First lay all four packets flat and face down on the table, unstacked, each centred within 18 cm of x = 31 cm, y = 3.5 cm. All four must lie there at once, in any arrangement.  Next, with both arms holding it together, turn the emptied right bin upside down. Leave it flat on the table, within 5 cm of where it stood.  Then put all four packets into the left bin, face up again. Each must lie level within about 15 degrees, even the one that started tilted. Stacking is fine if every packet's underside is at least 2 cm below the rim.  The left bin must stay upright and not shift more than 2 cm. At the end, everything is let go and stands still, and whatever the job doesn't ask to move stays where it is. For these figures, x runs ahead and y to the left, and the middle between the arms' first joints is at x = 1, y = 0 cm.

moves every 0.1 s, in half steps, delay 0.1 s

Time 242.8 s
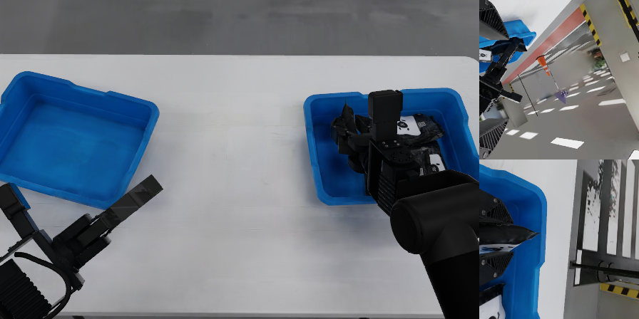C563 R551692368485558580599502517026e580644235 L475654316574490566520409464096e407645194

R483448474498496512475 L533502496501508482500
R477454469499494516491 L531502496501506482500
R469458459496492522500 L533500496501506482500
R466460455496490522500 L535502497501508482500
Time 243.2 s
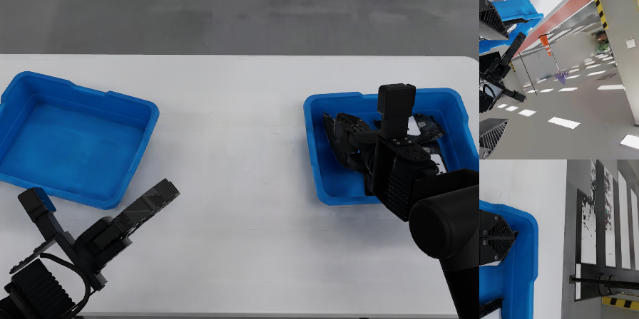C563 R544683360474558577596516521000e583644232 L482654316576480562506408462096e410648196

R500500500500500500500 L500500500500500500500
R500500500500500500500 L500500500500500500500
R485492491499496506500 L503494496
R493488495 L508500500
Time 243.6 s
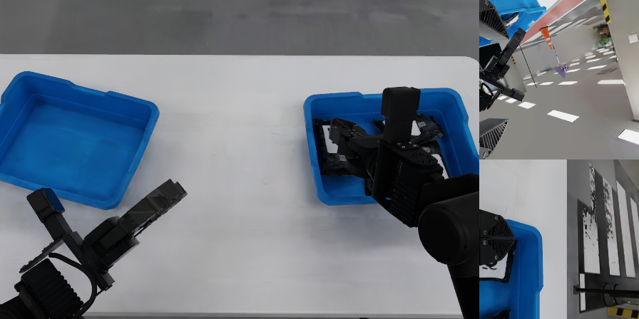C563 R541681358469557576595520523000e583645230 L483654316576477561503408462096e411649198

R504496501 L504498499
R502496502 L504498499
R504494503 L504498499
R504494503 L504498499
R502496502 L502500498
